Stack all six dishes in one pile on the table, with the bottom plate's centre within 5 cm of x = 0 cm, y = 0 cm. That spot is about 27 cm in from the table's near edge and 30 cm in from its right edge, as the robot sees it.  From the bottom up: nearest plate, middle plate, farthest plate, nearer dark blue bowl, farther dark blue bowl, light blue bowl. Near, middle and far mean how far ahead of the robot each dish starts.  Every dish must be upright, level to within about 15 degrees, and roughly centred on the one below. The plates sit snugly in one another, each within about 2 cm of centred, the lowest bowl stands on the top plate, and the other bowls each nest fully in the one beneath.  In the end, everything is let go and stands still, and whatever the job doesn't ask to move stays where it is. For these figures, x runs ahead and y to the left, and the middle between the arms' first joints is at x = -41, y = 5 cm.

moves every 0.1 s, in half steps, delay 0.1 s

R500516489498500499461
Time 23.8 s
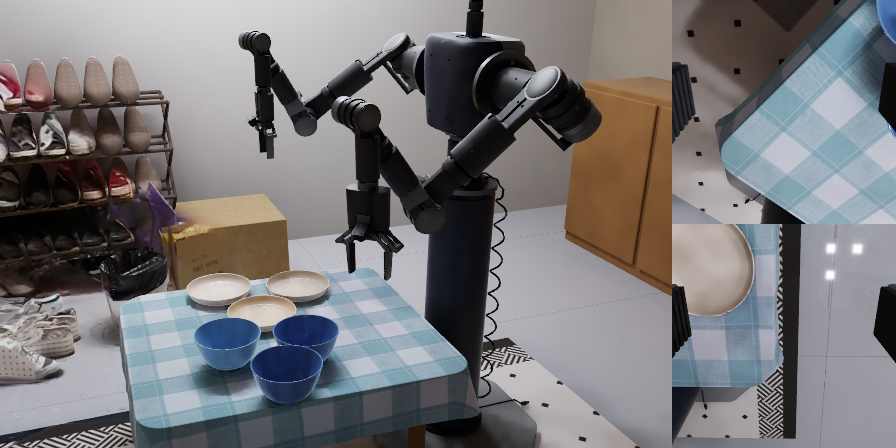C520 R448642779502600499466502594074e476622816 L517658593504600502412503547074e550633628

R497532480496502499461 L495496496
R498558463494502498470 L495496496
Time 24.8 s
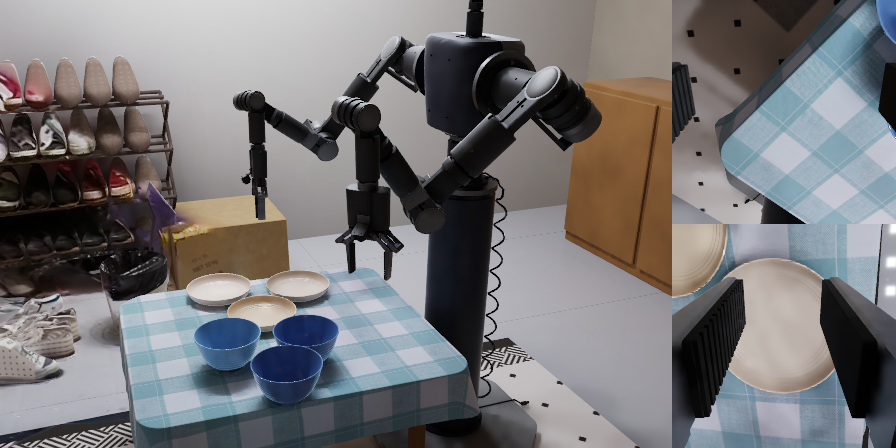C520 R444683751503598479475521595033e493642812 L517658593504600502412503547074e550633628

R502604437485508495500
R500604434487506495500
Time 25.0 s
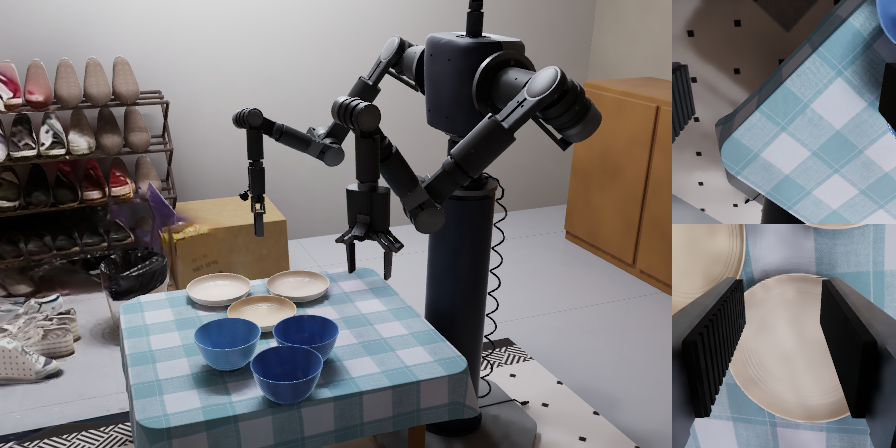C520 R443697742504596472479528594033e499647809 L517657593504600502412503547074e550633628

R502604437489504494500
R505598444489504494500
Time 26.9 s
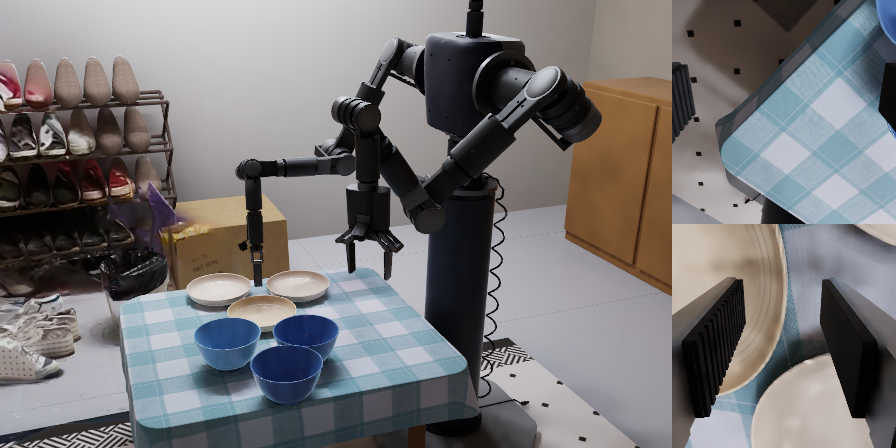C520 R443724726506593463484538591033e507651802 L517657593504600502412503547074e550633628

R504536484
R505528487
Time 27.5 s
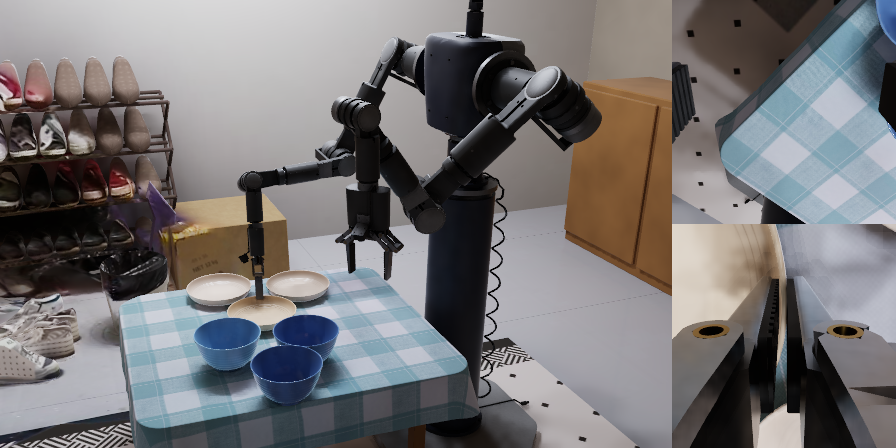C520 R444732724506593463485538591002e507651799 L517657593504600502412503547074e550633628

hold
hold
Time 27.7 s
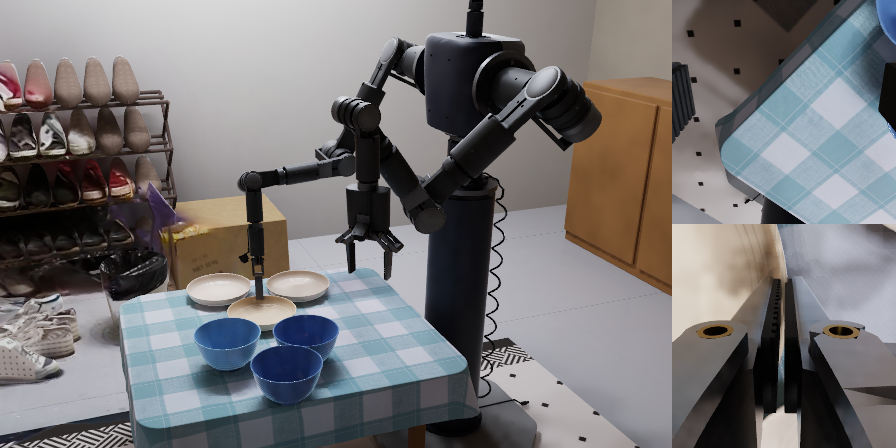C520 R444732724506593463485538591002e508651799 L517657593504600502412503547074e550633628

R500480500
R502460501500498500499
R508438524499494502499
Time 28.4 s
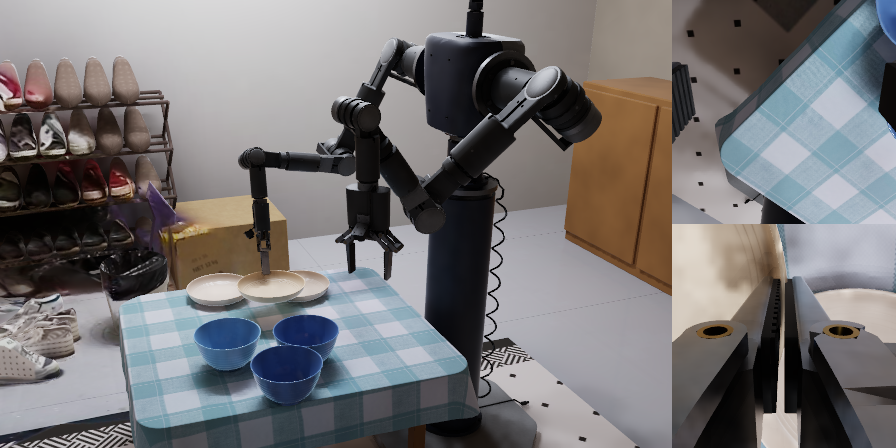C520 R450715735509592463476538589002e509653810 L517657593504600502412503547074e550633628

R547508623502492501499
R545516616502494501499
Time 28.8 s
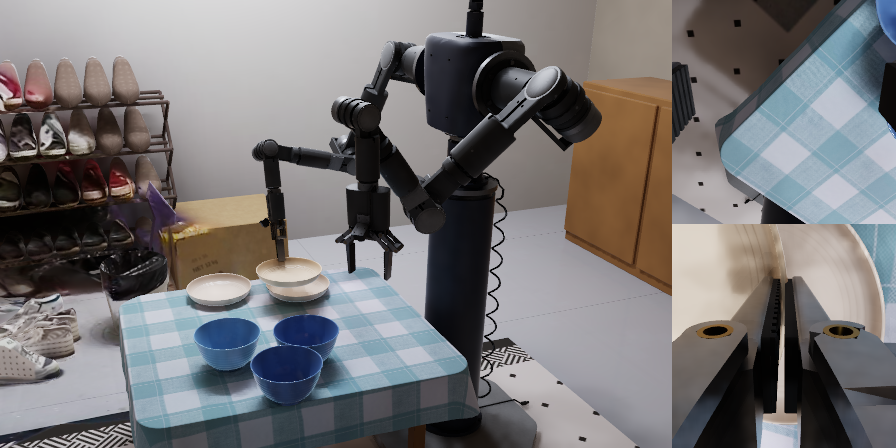C520 R461717761511592463470538587002e518658831 L517657593504600502412503547074e550633628

R520530552503496499499
R510518525
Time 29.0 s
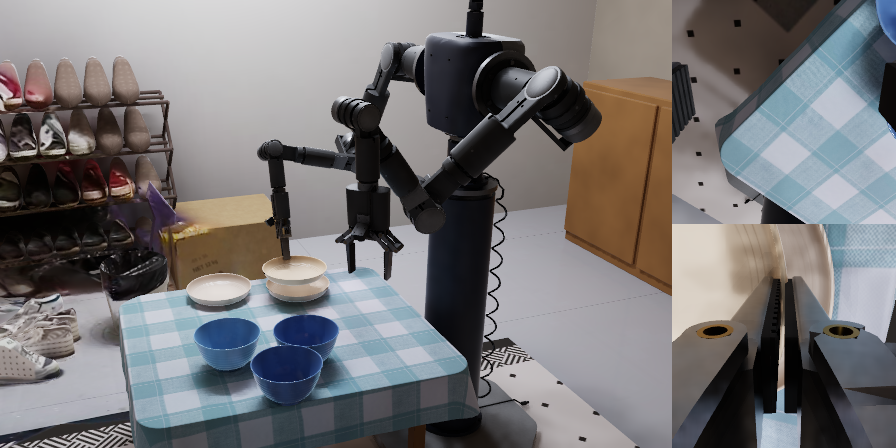C520 R462719766512593464469538587002e520659835 L517657593504600502412503547074e550633628

R501506509
hold
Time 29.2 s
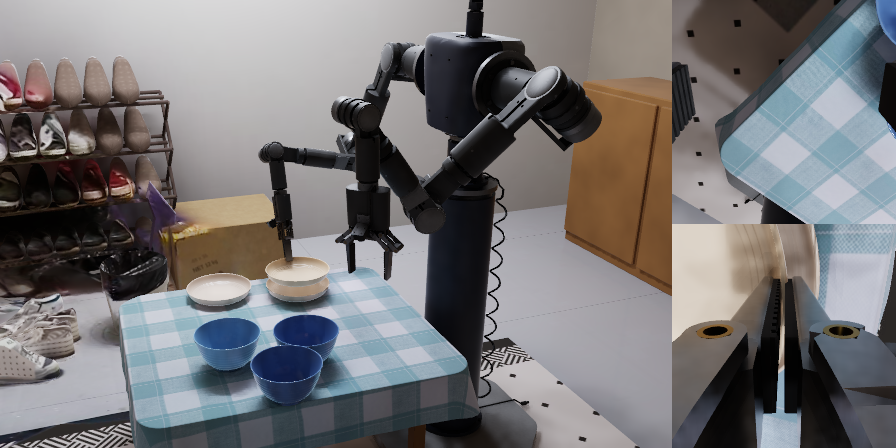C520 R463720768513593465468538587002e521659837 L517657593504600502412503547074e550633628

hold
R500514500
R500528500
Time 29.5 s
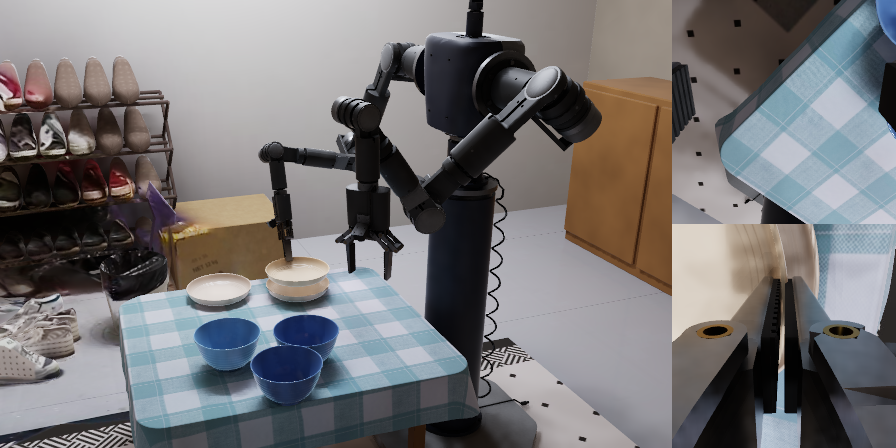C520 R463721768512593464468538587002e521659837 L517657593504600502412503547074e550633628

R504530499
R504526499
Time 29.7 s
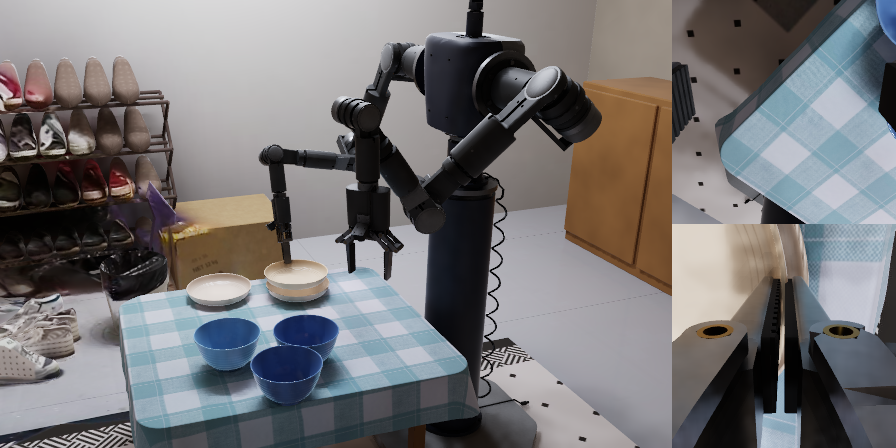C520 R462724768512593464468538587002e522659837 L517657593504600502412503547074e550633628

R502514501500500500534
R502504501500500500534
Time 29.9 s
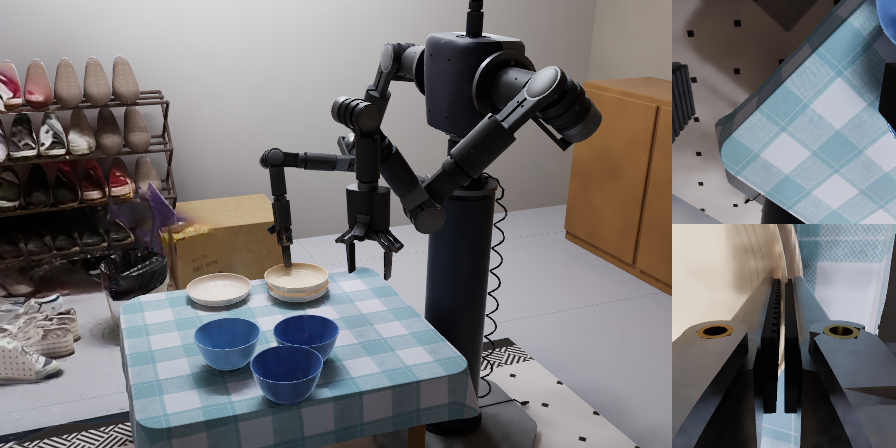C520 R463726768512593464468538587004e522659837 L517657593504600502412503547074e550633628

R500502500500500500527
R500500500500500500509
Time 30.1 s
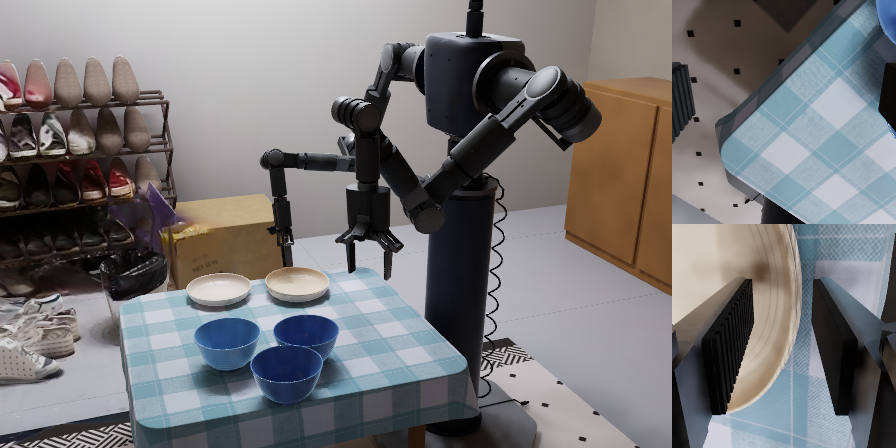C520 R463726768512593464468538587033e523659837 L517657593504600502412503547074e550633628

hold
hold
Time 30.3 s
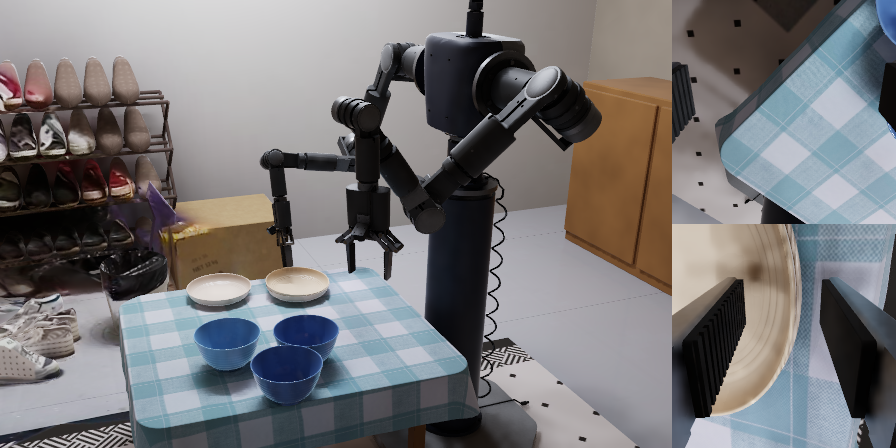C520 R463726768512593464468538587033e523659837 L517657593504600502412503547074e550633628

R500510500
R500520500
R502522501
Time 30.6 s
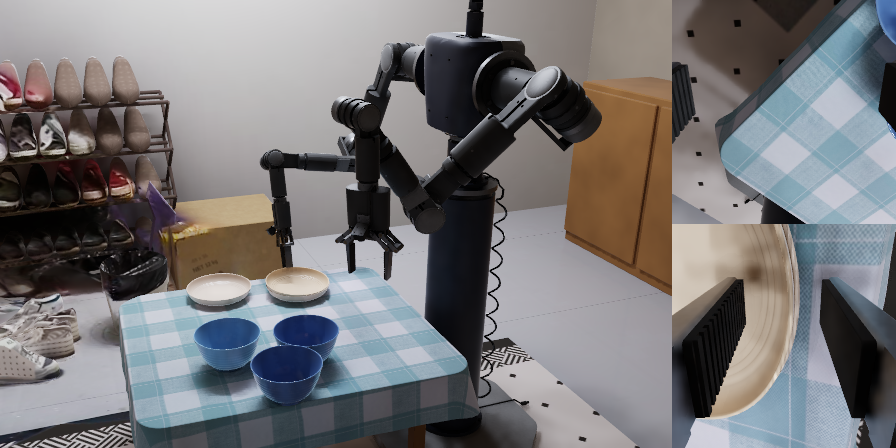C520 R462727768512593464468538587033e523659837 L517657593504600502412503547074e550633628

R502522501
R503514499501500498467
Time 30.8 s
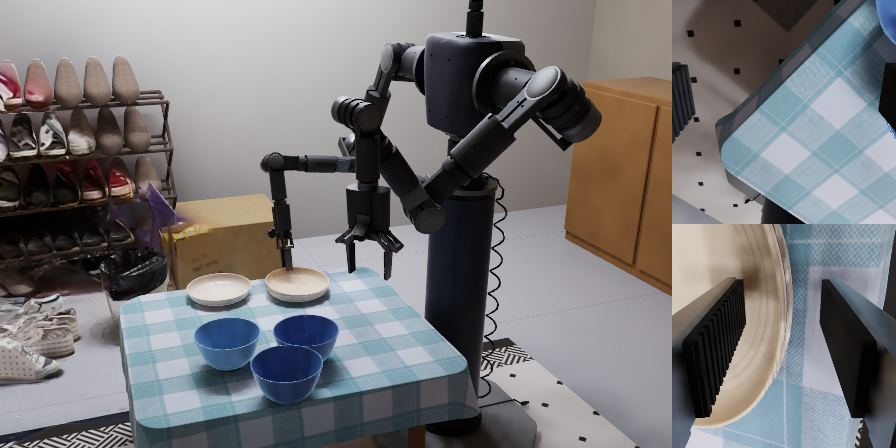C520 R462730768512593464468538587033e523660836 L517657593504600502412503547074e550633628

R503506499501500498467
R498502499500500500478
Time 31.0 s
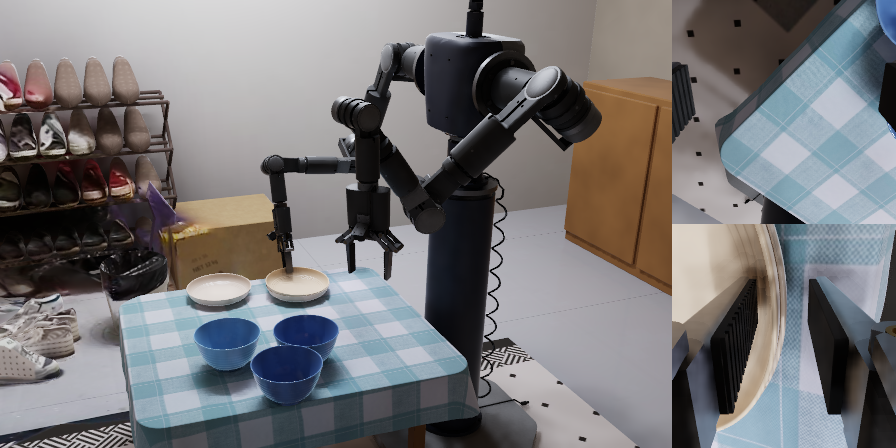C520 R463731768513593465468538587014e524660836 L517657593504600502412503547074e550633628

hold
hold
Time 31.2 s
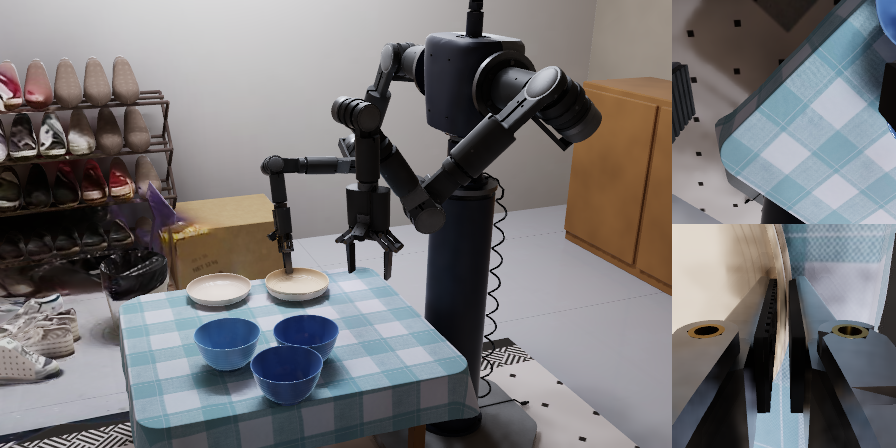C520 R463731768513593465468538587005e524660836 L517657593504600502412503547074e550633628

hold
R501482498
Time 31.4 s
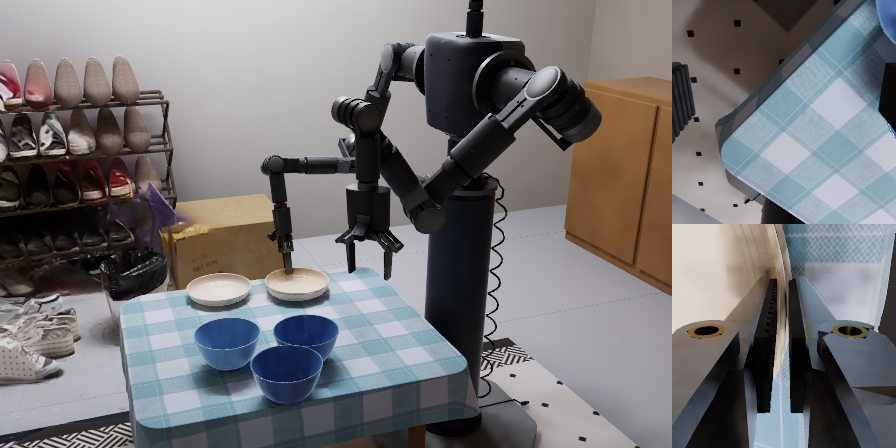C520 R463731768513593465468538587005e524660836 L517657593504600502412503547074e550633628

R503462497
R513468464
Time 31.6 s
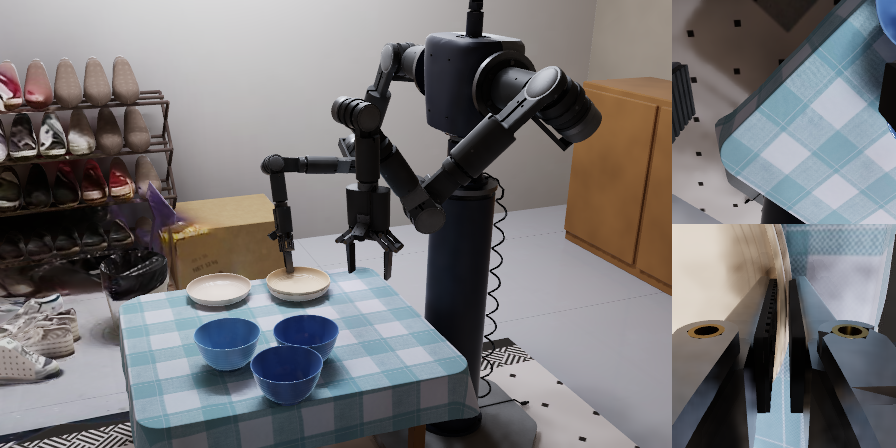C520 R464730768514593465468537587005e523660836 L517657593504600502412503547074e550633628

R524482434
R534490419
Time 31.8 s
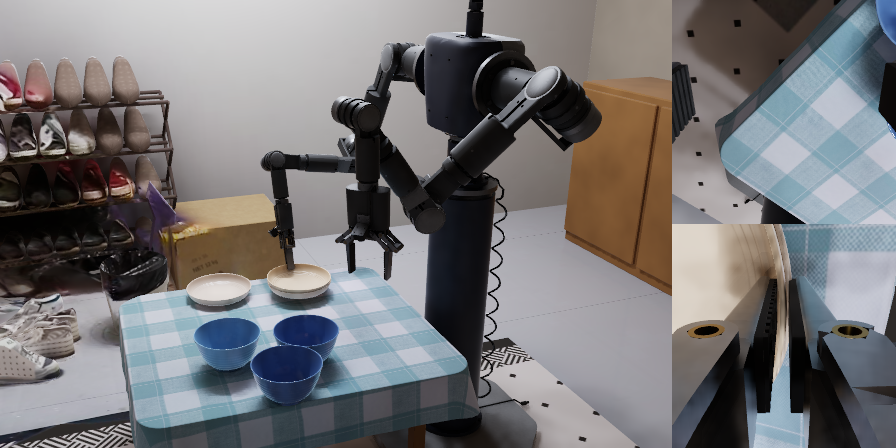C520 R466727764513593466469537588005e524660834 L517657593504600502412503547074e550633628

R536494417
R537496416
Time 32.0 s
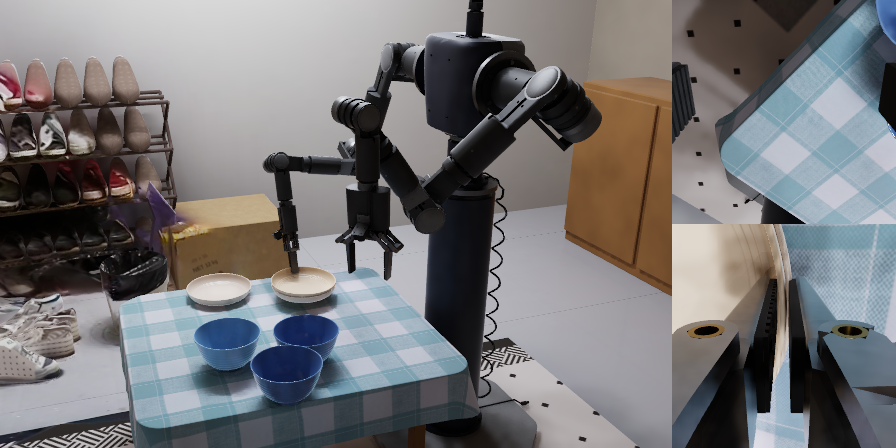C520 R469726756513593466469537588005e525661829 L517657593504600502412503547074e550633628

R538498414
R538498414
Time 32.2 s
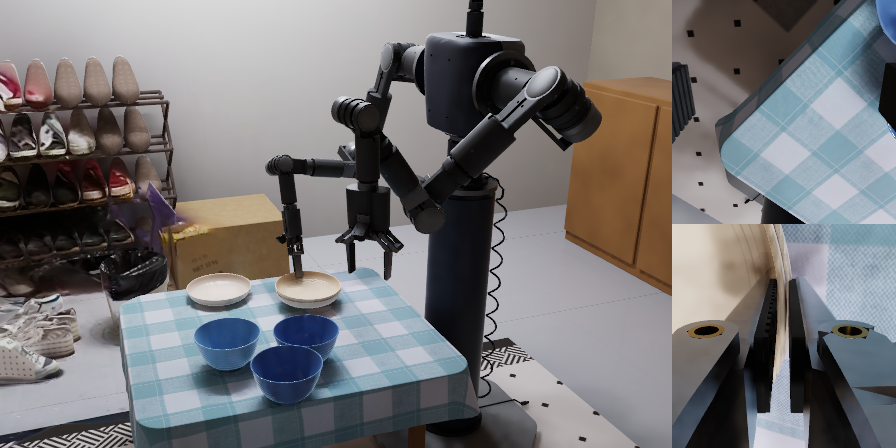C520 R473726748513593466469537588005e526662824 L517657593504600502412503547074e550633628

R538496414
R534498423
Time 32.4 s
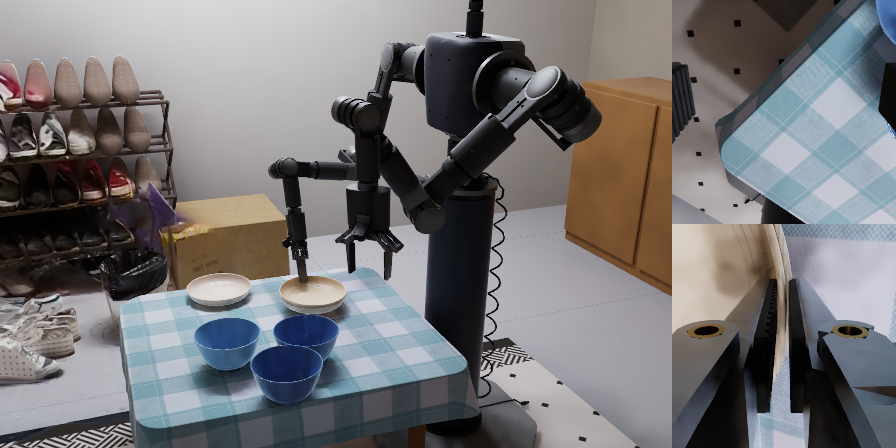C520 R477726739513593466469537588005e528662819 L517657593504600502412503547074e550633628

R529500432
R518510456
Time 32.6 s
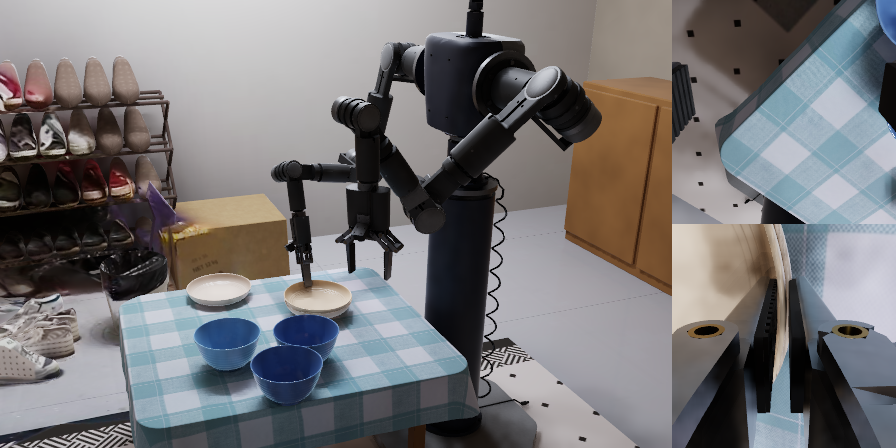C520 R480727730513593465468537587005e529662813 L517657593504600502412503547074e550633628

R511518476
R505522491
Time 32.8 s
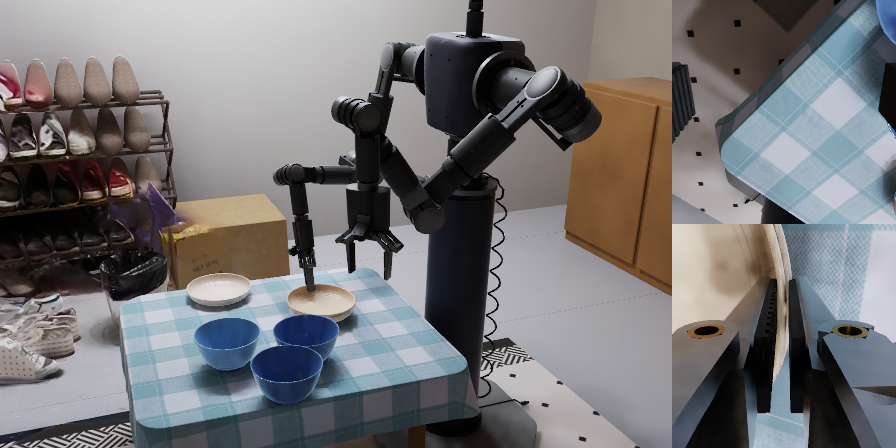C520 R482728727513593465468537587005e530662811 L517657593504600502412503547074e550633628

R503524499
R502516501500500500531
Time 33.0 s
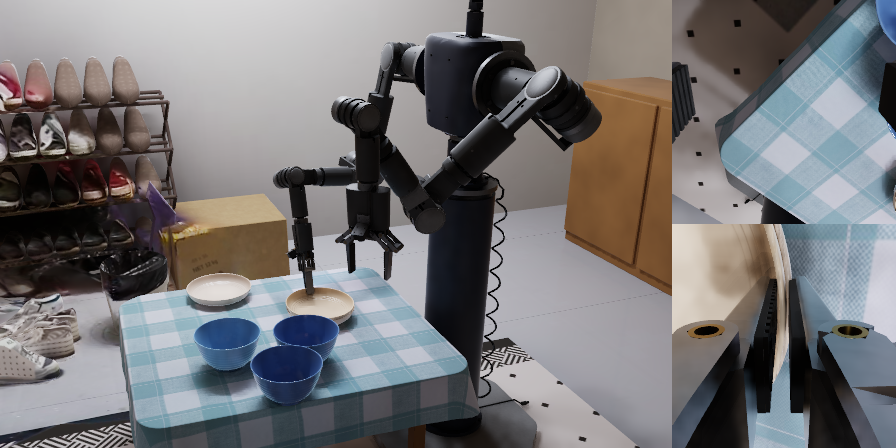C520 R481730727512593465468537587005e530662810 L517657593504600502412503547074e550633628

R502506501500502500531
R503500499500502500526
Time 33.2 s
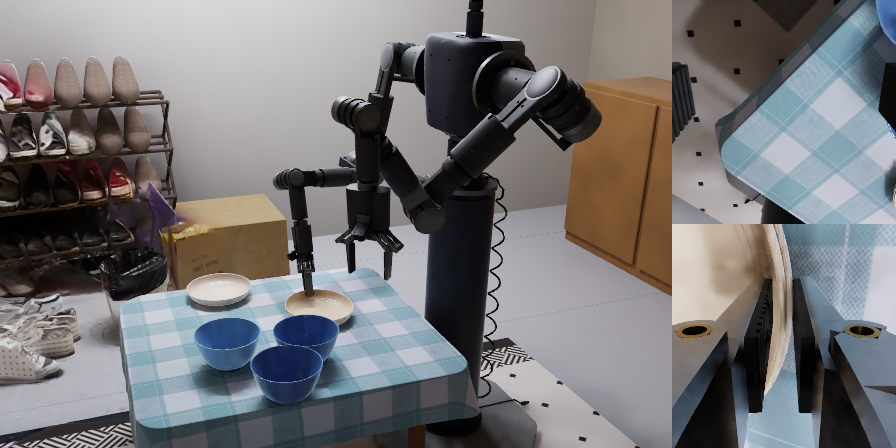C520 R481731726512593465468537587018e530662811 L517657593504600502412503547074e550633628

R503500499500500500508
Re494498506
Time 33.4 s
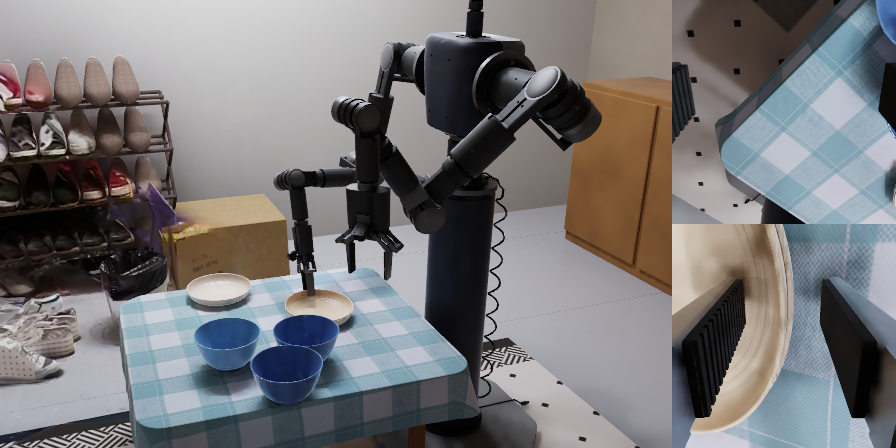C520 R481731726512593465469537587033e530663811 L517657593504600502412503547074e550633628

hold
hold
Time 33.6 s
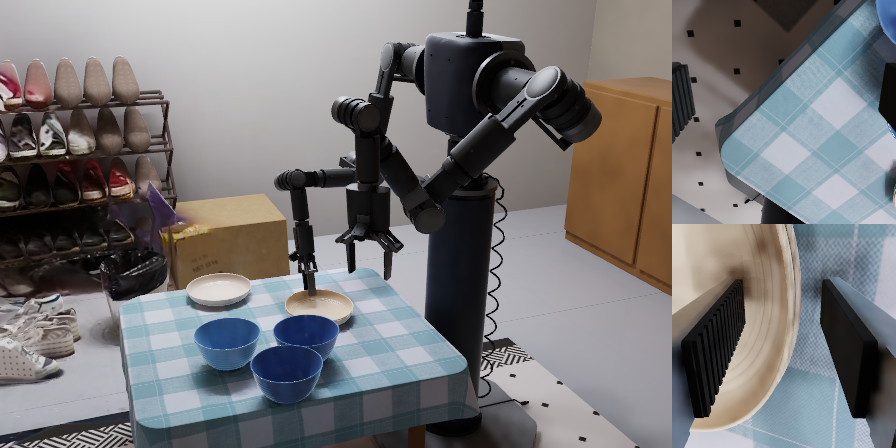C520 R482731726512593464468538587034e530663811 L517657593504600502412503547074e550633628

hold
hold
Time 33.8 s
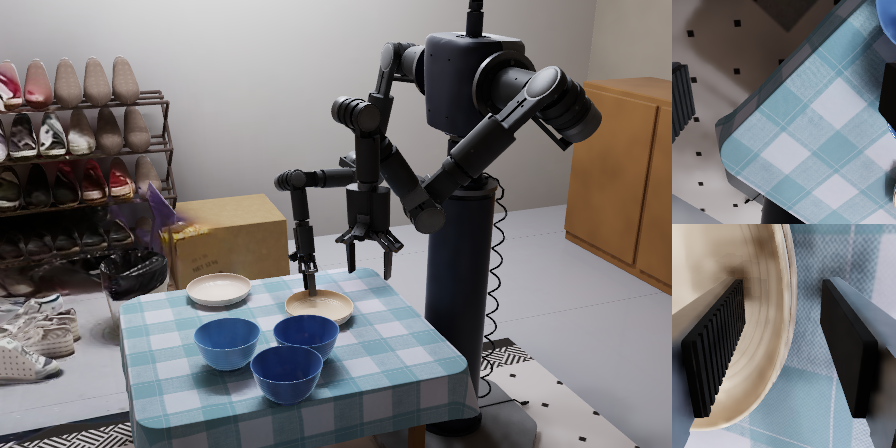C520 R482731726512593465468538587034e530663811 L517657593504600502412503547074e550633628

R497480508
R493462514
R464450534500510500500
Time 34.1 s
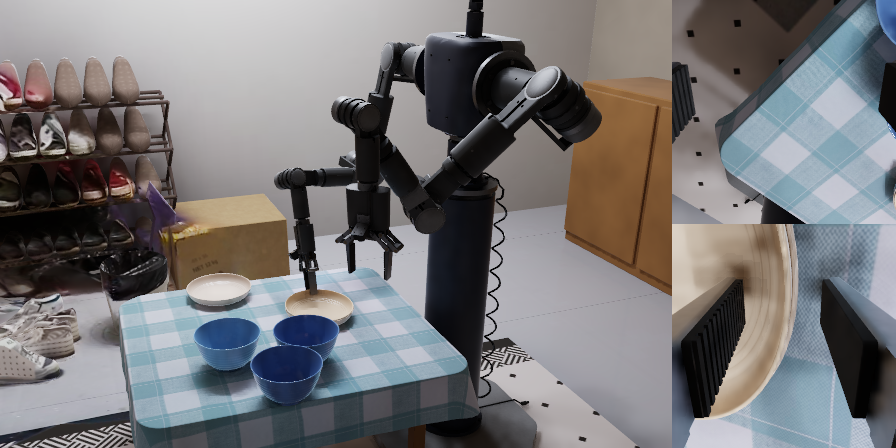C520 R482729727513593465468538587034e530663812 L517657593504600502412503547074e550633628

R441442551500522500500
R414462562499546502500
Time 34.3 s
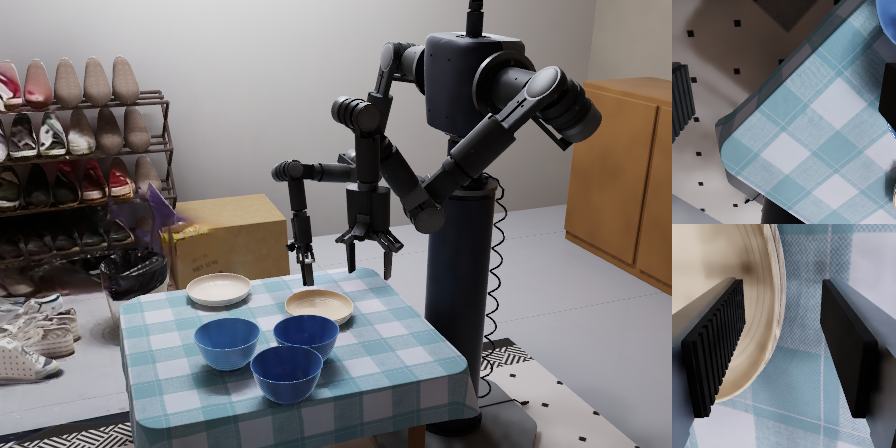C520 R478723731512593464474538589034e528662814 L517657593504600502412503547074e550633628

R397482567501564503500
R402490567502572501500
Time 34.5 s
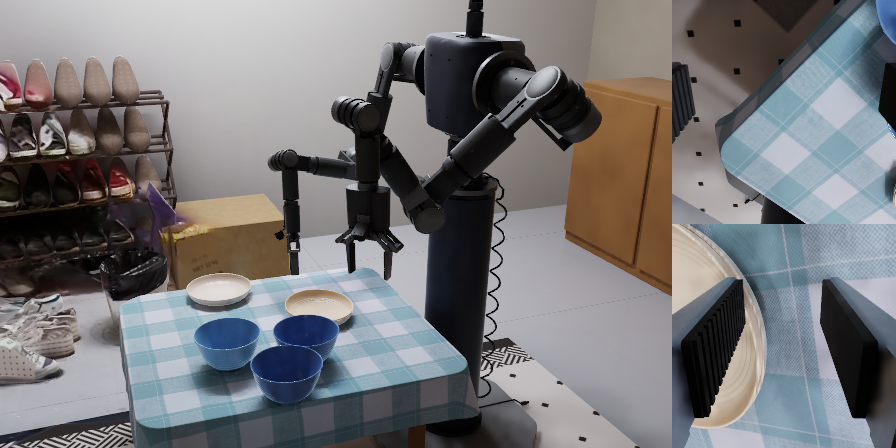C520 R467719737503592462492538592034e527662816 L517657593504600502412503547074e550633628

R408490560499574502500
R408494560498572499500e511504493
